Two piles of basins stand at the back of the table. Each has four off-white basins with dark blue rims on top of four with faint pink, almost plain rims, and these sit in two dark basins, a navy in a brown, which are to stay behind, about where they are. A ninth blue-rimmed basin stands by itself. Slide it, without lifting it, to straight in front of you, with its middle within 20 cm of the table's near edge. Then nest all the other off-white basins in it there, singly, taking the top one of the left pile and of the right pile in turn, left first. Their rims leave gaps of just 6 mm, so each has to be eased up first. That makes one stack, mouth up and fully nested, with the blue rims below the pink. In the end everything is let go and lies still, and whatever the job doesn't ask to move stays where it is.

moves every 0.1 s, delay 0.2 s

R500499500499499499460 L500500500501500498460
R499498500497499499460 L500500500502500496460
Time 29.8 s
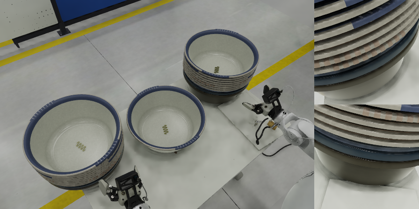C551 R607714438442501581580485557127e689707322 L464709343447501585582524551127e540704223

R497495499494497498460 L499499499504499492460
R495493497491496496460 L499498499506499489460
R487489493489494494460 L499496497509499485460
R477487489487493494460 L497496495511498481460
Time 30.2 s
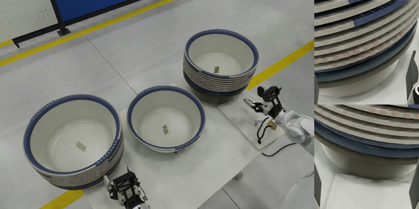C551 R606714437439511579578488562069e690707324 L463709343447503584584512553067e542704223

R462485482484492493467 L495494492512498478469
R449486475482490493481 L493492489513498476483
R433484468481489493493 L490488485514497474494
R423487464479489492500 L490487484515497472500
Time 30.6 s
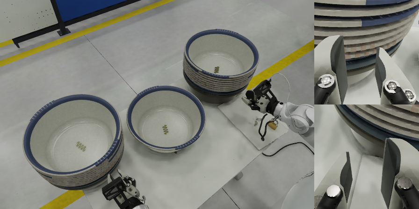C551 R592712429434538565569497572022e684706333 L462708340446506584581475554021e546706226

R412487458478487493500 L488485482516497472500
R408491457478488492500 L487485482516497472500
R410495458478488492500 L486485483516497472500
R414497459478488492500 L486485485516497472500
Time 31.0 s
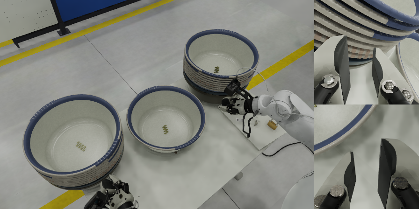C551 R560712412434566536558515580021e661704349 L458703333447511584558433546020e550708229

R429501466479489492500e435463525 L487486489515497474500
R439503470480490492500e445458522 L489487492514497476500
R459507482483492492500 L491490495513498478500
R469507485484492493500 L492491498512498480500
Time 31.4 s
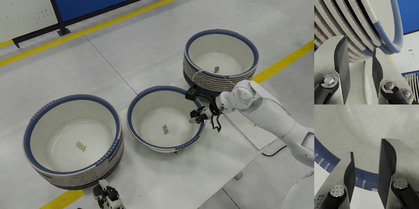C551 R531714396440580501548535580021e634692358 L454699328449515585523408530020e551709235

R481508492487494494500 L494495500510498484500
R489505496489495495500 L496496502508498488500
R495504498492497497500e489475510 L498498502505499491500
R497501500495499498500e495482509 L499498502504500494500
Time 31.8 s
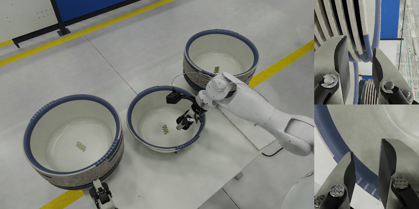C551 R522718391448583479544547577021e620679362 L451697328450515585499401517020e551710241

R502503505 L499499500502500497500
R500500502
hold
hold
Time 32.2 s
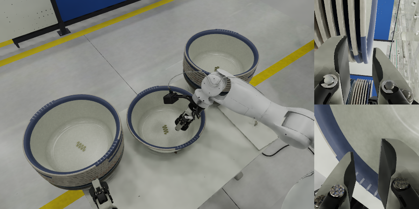C551 R522719391450583475544549575021e618674364 L451697328451515586494401514020e551710243

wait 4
R500504500 L499500502
R501508501 L498500504
R503518498 L496500507
R504526496 L495500510
R509533491 L494500512
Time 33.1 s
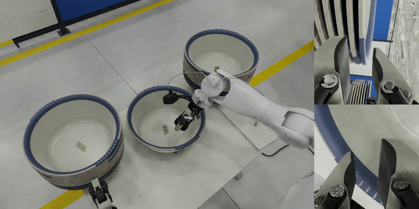C551 R521721391449582475543549575021e619675363 L450696330451515586493401513020e550710244

R513535488 L494501513
R516525484e523523500 L494500512
R517514482e526521502 L494500511
R521507480501497500500 L495499508
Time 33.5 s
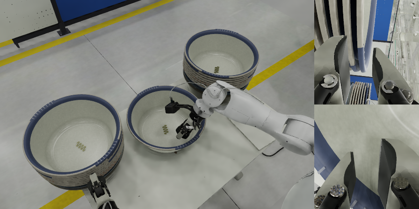C551 R524732386449582474544551574021e624683361 L448697334451515586493401513020e548710247

R523505472500496500500 L497500506
R529504465499497500500 L498500503
R533504458499496501500e545523497
R538505453499496501500e550519498
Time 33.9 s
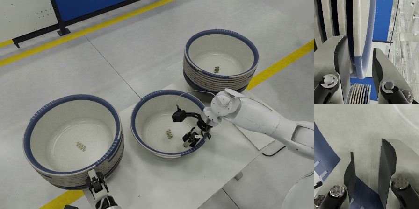C551 R533732376449582473541550576021e636691361 L447697337451515586493401513020e546710249

R541505453500495501500
R541504451499495501500
R540504450499495501500
R536504455499496500500e542501499
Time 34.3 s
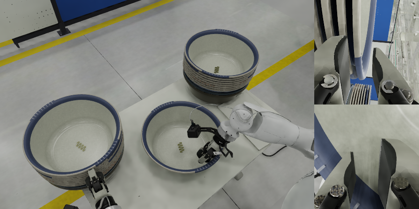C551 R547732357449580469535552578021e654698359 L447697337451515586494401513020e546710249

R532503461499497500500e537496504
R527503472500496500500
R522503475499497500500
R515502483
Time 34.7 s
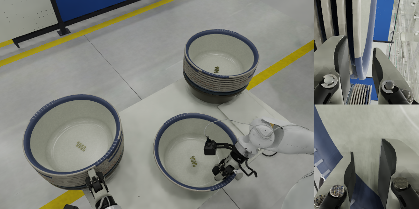C551 R560733341449579465530554579021e667700357 L447697337451515586494401514020e546710249

R511502488e512494506
R505502494e507493508
R504502500
hold
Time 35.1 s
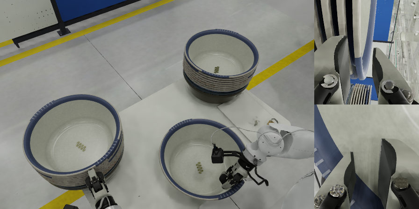C551 R564733336450579464529554579021e672699357 L447697337451515586494401514020e546710249

hold
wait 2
R500497501 L498499502
R499495502 L496499505
R498489506500501501500 L495499508
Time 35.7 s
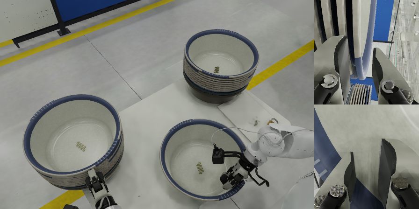C551 R564733336450579464529554579021e673698358 L446697337451515586494401514020e545709249

R497484508499503502500 L495499510
R498479513499506504500e508491509 L496497509
R500476517499508505500e512490508 L497496507
R504474524499510506500 L497495505
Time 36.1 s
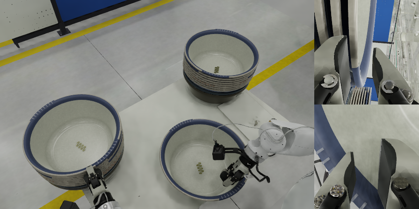C551 R563727338446576465531557576021e674697359 L444696341451515586494401514020e543709251

R507471527497512507500 L497494506
R514472533496515508500 L497495505
R518472538496517509500 L498496504
R527476544496519509500 L499491501500500500480
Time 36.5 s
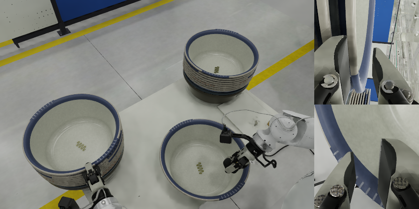C551 R565715349433569472536563568021e683694358 L443695343451515586494401514020e541708253

R532477549495521510500 L500485500500500500480
R539481555494522510500 L501468500501500501492
R544484559494523511500 L501455500501500502492
R549488564494524511500 L503443500502502503492
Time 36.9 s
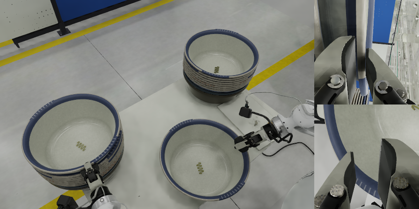C551 R577703369417555489542575551021e699692349 L443691343451517585492401515008e539707254

R551491566494524511500 L505439499502503502492
R551495569493525512500 L516440494503507502492
R550496569493525512500 L526443489503512503492
R546498567493525512500 L535458484502517502492
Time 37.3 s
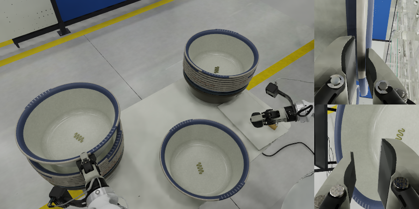C551 R595697395409539514541586530021e707692335 L446670342456516588493401514008e532705254

R541498565494524513500 L541469481502520502492
R534499561494522512500 L550486482501523502492
R529499558495521512500 L554495483500526501492
R520499552495520511500 L558503488499529500492
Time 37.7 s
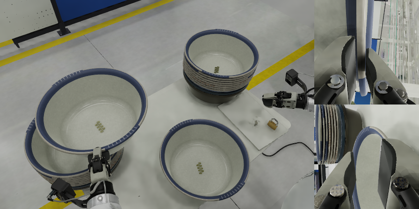C551 R612697422413526542532594508021e702698328 L465657336484513598499401513008e526702246

R514500547495518510500 L559506491500529501492
R504499538496515509500 L561524498500529500492
R500500533496514509500 L562538503500530499492e500494472
R495500527497511507500 L559551507499528498492e499493473
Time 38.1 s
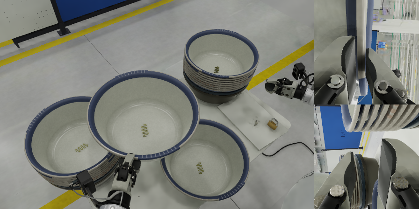C551 R618696442424518563519598495021e693704330 L490661332526513596507401511008e524700236

R492500523498509506500 L555559508497525499492
R491500517498506504500 L548552509498521498492
R491501512498504503500 L541541509499517499492
R493500508 L528522508500512499492e489492496
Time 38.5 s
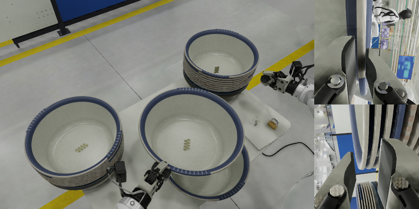C551 R616696451432514572510599490021e684707334 L513682335559514579510401510009e524699230

R495501505 L519508506501508499492e484488492
R498501503 L508502501500503500492
L503499500
L501497499
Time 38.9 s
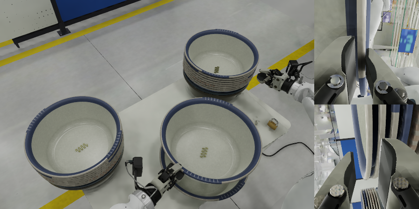C551 R614696454433513573508599489021e681708335 L521689338568514572511401509009e522697230

L501497499
L501497499
L501496499
L500497500
L500499500
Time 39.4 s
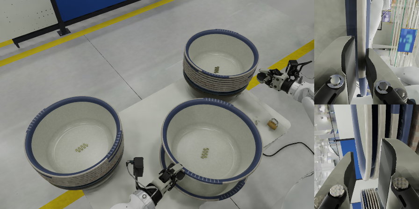C551 R614696454433514573508599489021e681708336 L522689338568513572510401508009e522697229

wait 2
R497500503 L500504500
R493500506 L500509500
R491499507 L499522500499500500492e493492491
R491499507 L499532499e491490490
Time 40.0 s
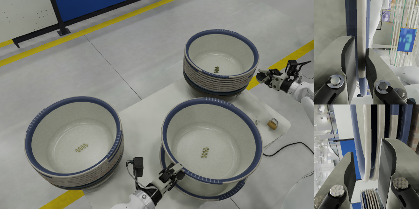C551 R613696455433514573508599489021e680707337 L521690338568513572510401508009e521696229

R492499507 L499542498497501501492
R493499507 L500545499
R493498508 L500544500
R492498509 L501542500e497498501
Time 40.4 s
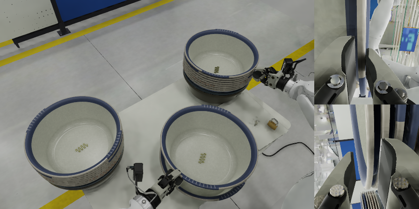C551 R610697458433514573508599489021e678707340 L521704337569514571512401508009e520695227

R493497507 L501536501e493495500
R495496505 L500532499
R496495505 L500519500
R496493505 L501510501
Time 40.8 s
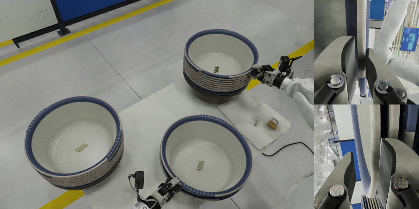C551 R607696461433514573508599488021e675706343 L521719337569514571511401509009e519695228

R497493504 L498506497499500501514e492492496
R497494503 L496504494499500501512e489489493
R499490502501499500479 L487504487498498501509
R500483501501499500479 L480503484499495500500
